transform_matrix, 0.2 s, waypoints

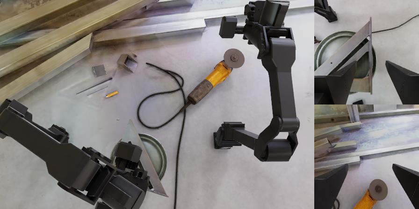R 356 -313 281, 76 -2 -65, 0 -100 2, 86. L -145 51 274, -13 -39 -91, -95 31 0, 58. Camera -115 53 966, 26 -11 -96, -2 -99 11
right matrix: 0.648 -0.003 0.762 0.356 0.016 -1.000 -0.018 -0.313 0.762 0.024 -0.648 0.281; gripper: 0.086
left matrix: -0.281 -0.951 -0.131 -0.145 -0.865 0.310 -0.394 0.051 0.415 0.002 -0.910 0.274; gripper: 0.058

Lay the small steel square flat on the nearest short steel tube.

right matrix: 0.647 -0.004 0.763 0.356 0.016 -1.000 -0.019 -0.313 0.763 0.025 -0.646 0.281
left matrix: -0.360 -0.930 -0.076 -0.105 -0.837 0.358 -0.414 0.057 0.412 -0.085 -0.907 0.288; gripper: 0.063
